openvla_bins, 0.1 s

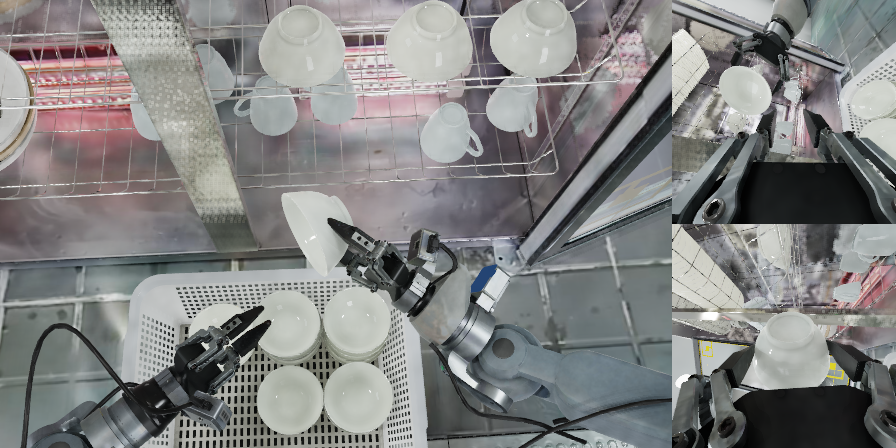R -18 5 798, -82 -58 -4, -19 20 96, 97. L -100 126 838, 75 -58 31, 15 61 78, 37. Camera 1193, 0 -38 -92

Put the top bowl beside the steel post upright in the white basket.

128 130 129 126 121 129 142 129 127 126 129 129 127 96
